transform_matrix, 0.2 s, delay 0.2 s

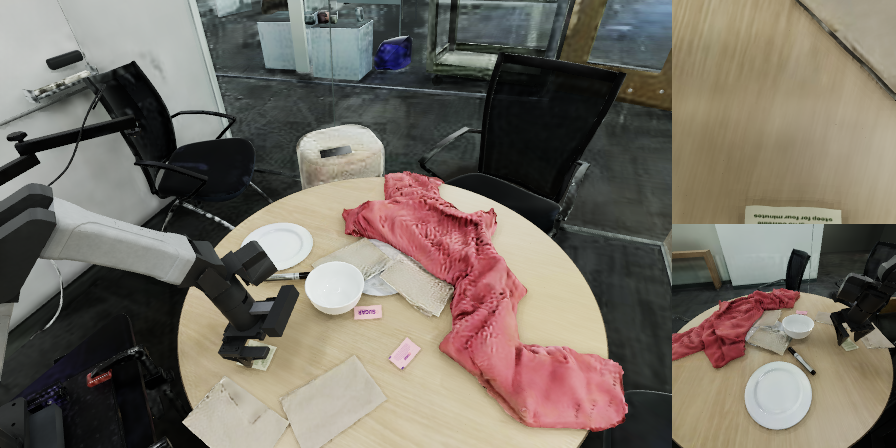R 409 -6 23, 24 -22 -94, -75 -66 -3, 74. Camera 345 -495 689, 38 68 -63, 84 -54 -8
matrix: 0.616 -0.750 0.242 0.409 -0.716 -0.661 -0.225 -0.006 0.328 -0.035 -0.944 0.023; gripper: 0.074

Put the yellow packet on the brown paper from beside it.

matrix: 0.616 -0.763 0.198 0.404 -0.719 -0.647 -0.253 -0.011 0.321 0.014 -0.947 0.006; gripper: 0.073
